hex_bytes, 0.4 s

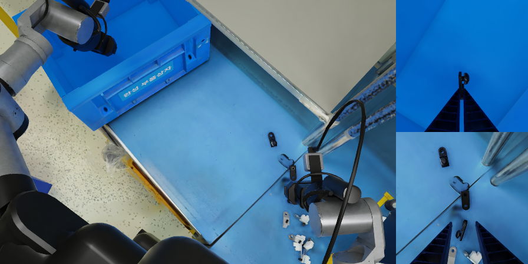R 280 942 101, -4 92 39, 100 3 4, 42. L -281 938 511, 11 95 29, 94 0 -34, 8. Camera 1012, 0 97 26, 100 0 0

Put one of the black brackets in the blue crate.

89881F88E7E07667B09B27C17E48D281082A80EFFF
